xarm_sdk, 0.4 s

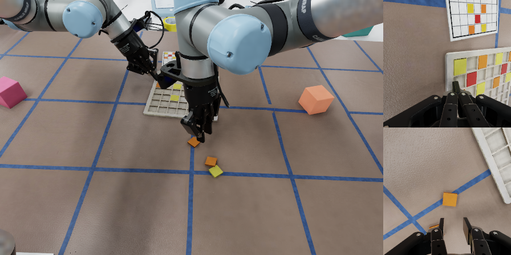R 396 -31 50, -12 -13 -98, 83 -56 -3, 33. L 670 129 20, -4 -54 -84, -7 -83 55, 0. Camera 14 7 500, 67 -1 -75, 3 -100 3
right.set_servo_cartesian([396.4, -30.6, 50.3, -178.3, 10.0, 56.3])
right.set_gripper_position(320)
left.set_servo_cartesian([670.0, 129.1, 20.1, 146.9, -0.4, -4.7])
left.set_gripper_position(0)

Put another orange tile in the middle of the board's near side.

right.set_servo_cartesian([343.6, -57.3, 51.5, -175.7, 12.1, 74.6])
right.set_gripper_position(323)
left.set_servo_cartesian([668.8, 129.8, 17.9, 147.0, -0.1, -4.7])
left.set_gripper_position(1)
